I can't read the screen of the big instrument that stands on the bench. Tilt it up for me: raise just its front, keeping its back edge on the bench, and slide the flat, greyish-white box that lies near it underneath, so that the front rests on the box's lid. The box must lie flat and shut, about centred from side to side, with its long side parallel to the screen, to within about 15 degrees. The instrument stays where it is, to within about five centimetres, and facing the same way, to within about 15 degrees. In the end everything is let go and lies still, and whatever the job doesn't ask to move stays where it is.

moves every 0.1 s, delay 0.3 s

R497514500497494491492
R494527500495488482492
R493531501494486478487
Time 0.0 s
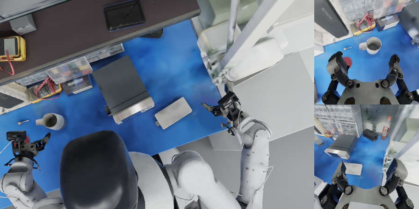C581 R554777310439528574578502563121e577756187 L359801270496559581600502504120e404789157

R494531502494486478491e525480526
R493531501493485478486e525477529
R493532500492485478490
R493532500493485478486
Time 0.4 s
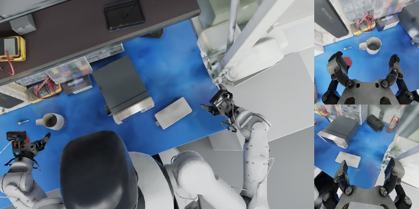C581 R552789310439551560564487576107e584752194 L359801270496559581600502504120e404789157

R493532500494485479491
R492532500493485479487
R491532500493485478491
R491532500493485478487
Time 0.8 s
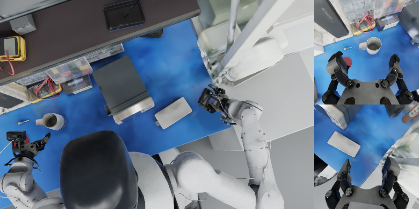C581 R550803310449575541541479589091e592746208 L359801270496559581600502504120e404789157

R491533498493485479491
R492533499493484479486e503497551
R493533499493485478490e499498555
R492531501493485478487
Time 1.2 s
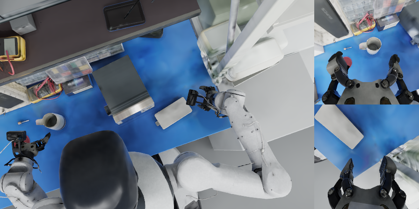C581 R548816311469592524516480597076e596741226 L359801270496559581600502504120e404789157

R492531500493485479491
R493532499493485479487
R494533499492485478491
R496520499495490487494
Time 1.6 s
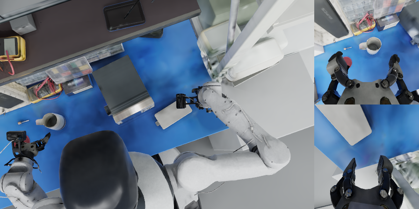C581 R546828311496599510490489599060e595738248 L359801270496559581600502504120e404789157

R498507498498496496500
R502502499e498496503
Re498496503
hold
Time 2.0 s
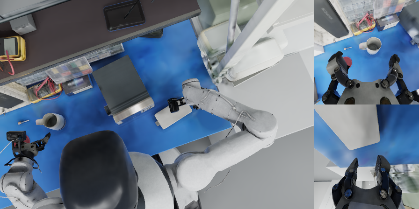C581 R544836311513599504476499597051e589736267 L359801270496559581600502504120e404789157

hold
hold
hold
hold
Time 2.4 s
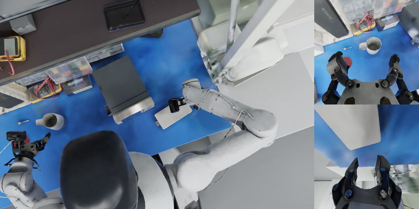C581 R544837311513599504476500597051e589735267 L359801270496559581600502504120e404789157

hold
hold
R500509500
R500517501
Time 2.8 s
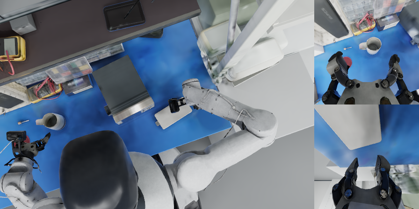C581 R544837311514599504476500597051e588735268 L359801270496559581600502504120e404789157

R502521499
R502521499
R500515497e490494514
R498509495e491492512
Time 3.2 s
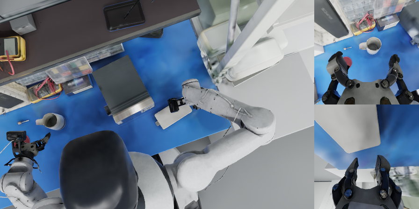C581 R544842312513599504476499597051e587734270 L359801270496559581600502504120e404789157

R495502496
R492500495
R487500491
R484500488
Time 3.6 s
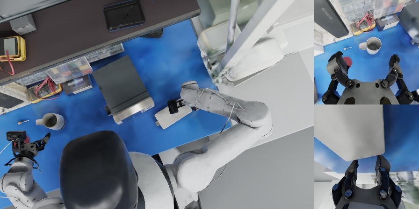C581 R543846311513599504476499597051e584733275 L359801270496559581600502504120e404789157

R478500483
R477500484e484492517
R475501482e481491520
R475500481
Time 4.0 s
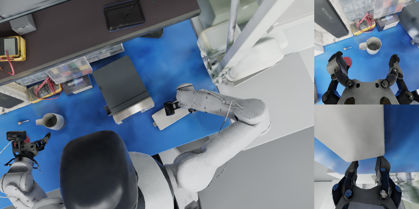C581 R537846308514599504477499597051e581732278 L359801270496559581600502504120e404789157

R475500480500501500500
R476500478499502500500
R476500477499503500500
R476500478499503500500e475496519
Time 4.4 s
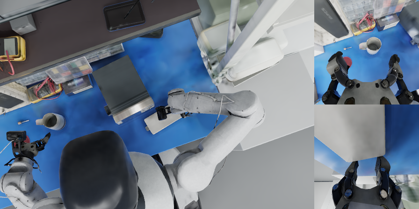C581 R527846302514599505478498598051e574730285 L359801270496559581600502504120e404789157

R475501478499502500500e471494520
R475500481
R476500483
R476500484
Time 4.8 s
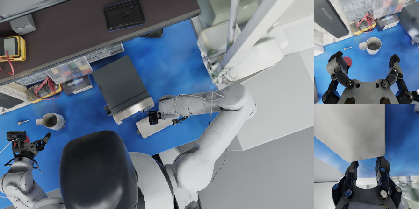C581 R518846294514599504484499599051e566731291 L359801270496559581600502504120e404789157

R479500486e472495513
R482500488e471491512
R491498494
R497496497
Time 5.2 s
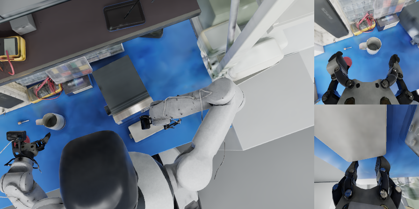C581 R508846288514599503485499599051e557730297 L359801270496559581600502504120e404789157

R505490501500499502500
R511485504501497504500e516479492
R512482508505491510508e532474482
R510479511509485514508
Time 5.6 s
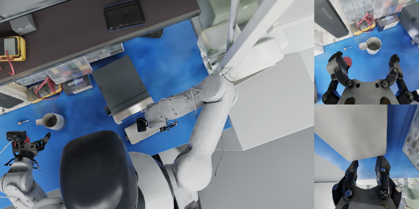C581 R507844287513599504482499598051e555726297 L359801270496559581600502504120e404789157

R510479508509484517513
R508480508509483518509
R505485508509484519514
R501489509509484519510e539496452
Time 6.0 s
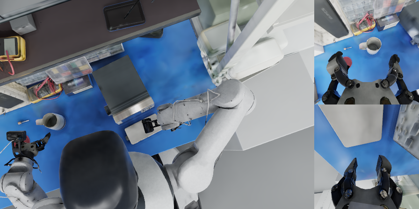C581 R510837292493599515464483592060e569719287 L359801270496559581600502504120e404789157

R500491510510484519515e516484473
R501492512510483518511
R505494511510482516515
R505495511510483516510
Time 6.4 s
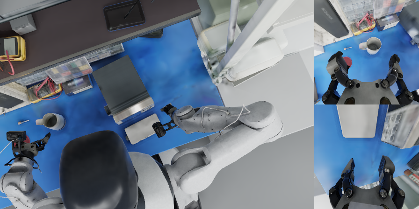C581 R509831295459588523451458576077e584716271 L359801270496559581600502504120e404789157

R505495510509483517515
R504495510509482518511
R504499507506490509507
R504503503
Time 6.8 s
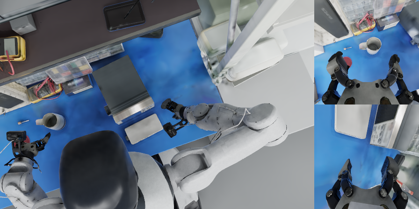C581 R509828299432571521447434553095e585713268 L359801270496559581600502504120e404789157

hold
hold
hold
hold
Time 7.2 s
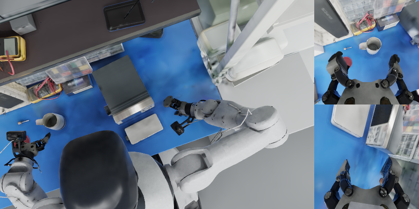C581 R510827301425564518448427545101e587718267 L359801270496559581600502504120e404789157

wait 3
R493501504503494507500
R487502509507487514500
R489505514508486516500
R489504516509487516500
R488503518509488516500
R485499522509488517500
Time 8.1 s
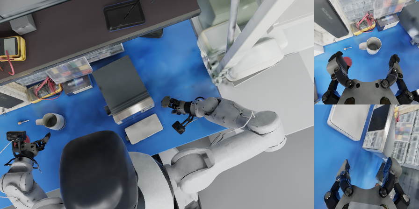C581 R506828302414551508454417530101e590734261 L359801270496559581600502504120e404789157

R484499520509487517500
R484502516509487516500
R484506510508487515500
R483507507508487515500
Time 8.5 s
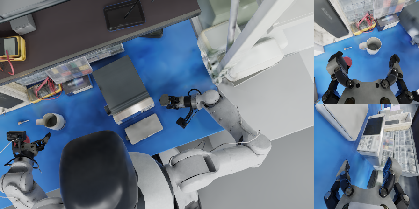C581 R501829307405530493470405511101e586765250 L359801270496559581600502504120e404789157

R489504505504493509500
R495501505
R501500502
hold
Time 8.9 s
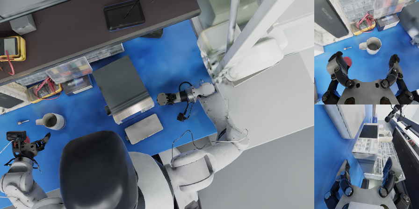C581 R495832309403513479487401497101e574780255 L359801270496559581600502504120e404789157

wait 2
R496502499 L514505501497505502492
R492505498 L529510501494510503492
R492505498 L531510502494510503495
R492504498e502496505 L531510502493510504492
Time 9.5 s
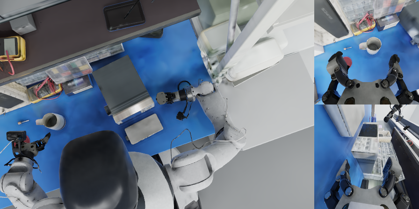C581 R495832309403513479487401497101e572781257 L360802270497560580600503502118e404789157

R491503498e503494506 L535511502492512504492
R494503497 L532509502494511503495
R493500498 L531509502494511503492
R491500499 L534511502493512504493
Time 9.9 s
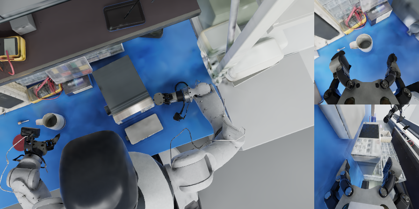C581 R491834308403513479488401498101e571782257 L374806270505568573599508486106e402788156

R491500498 L531508503494510504495
R492500498e502496503 L532508502494510503491e480497502
R493500498e503495504 L535509501494511503492e475496504
R496500499 L532510500494511504495
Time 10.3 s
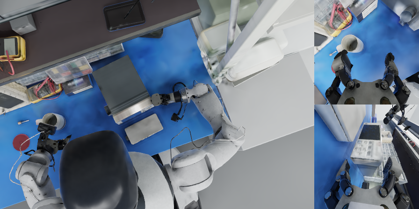C581 R488834307403513479487401497101e571781258 L386811270511575565595511471099e397788157

R498499500501500499485 L532509500494510503492
R499499500501500499485 L535508500494510503493
R498498500500500501489 L534507500495510503495e476499514
R498496500500500501460 L535507499495510503494e473497516
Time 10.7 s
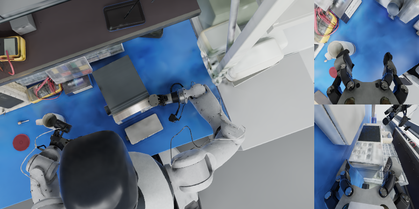C581 R486835307403514479486401497097e572780259 L398815270516582556590512457089e390787160

R498496500500500501460 L535509497494510503494
R498496500500500501460 L536509497494510503500
R498496500e502495505 L536508497495509503494e488504524
R498496500e502495505 L537508497495509502495e486503525
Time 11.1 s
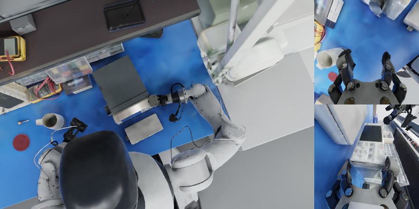C581 R486835307403515479486401497093e572780259 L412819269519587546582512444080e384788166

R498497501 L535509495495510503500
R499497503 L522505498497506502500
R499497503 L522505497497506502494e469490533
R499497503 L529507495496507503494e462484549
